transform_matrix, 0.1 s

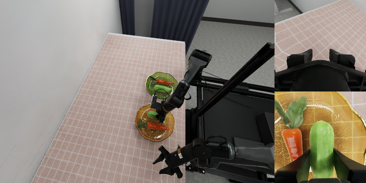R 239 97 43, 29 5 -96, -3 -100 -6, 40. L 211 380 126, 60 40 -69, 71 -67 22, 41. Camera 308 407 821, 10 -51 -85, -98 -18 0
right matrix: 0.958 -0.029 0.286 0.239 -0.045 -0.998 0.052 0.097 0.284 -0.062 -0.957 0.043; gripper: 0.040
left matrix: 0.378 0.708 0.597 0.211 0.624 -0.671 0.401 0.380 0.684 0.221 -0.695 0.126; gripper: 0.041

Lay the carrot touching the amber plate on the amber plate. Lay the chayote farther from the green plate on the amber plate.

right matrix: 0.959 -0.025 0.281 0.236 -0.043 -0.997 0.058 0.101 0.279 -0.068 -0.958 0.026; gripper: 0.000
left matrix: 0.337 0.725 0.600 0.216 0.633 -0.647 0.425 0.388 0.696 0.237 -0.678 0.134; gripper: 0.042
